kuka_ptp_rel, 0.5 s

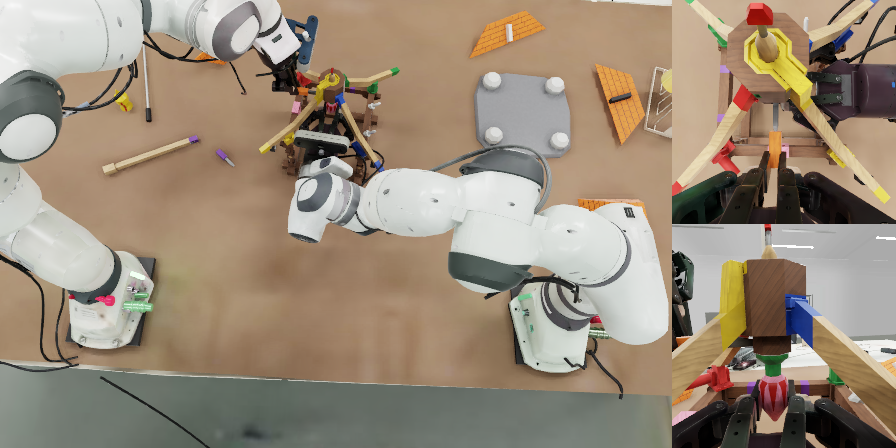R joints 92 47 -22 -102 -87 107 147, 437 24 171, 99 -12 1, -12 -99 0, 26. L joints -29 6 -11 -121 -13 135 65, 435 114 233, -2 -24 -97, -99 10 0, 11. Camera -262 -6 1205, 35 0 -94, 5 -100 2

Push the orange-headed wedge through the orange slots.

R: PTP_REL {A1 0.00, A2 -0.17, A3 -0.09, A4 -0.45, A5 0.28, A6 -0.27, A7 0.35}
R: GRIP(0.0)
L: PTP_REL {A1 0.11, A2 -0.34, A3 0.12, A4 -0.26, A5 0.60, A6 -0.26, A7 -0.33}
L: GRIP(0.0)
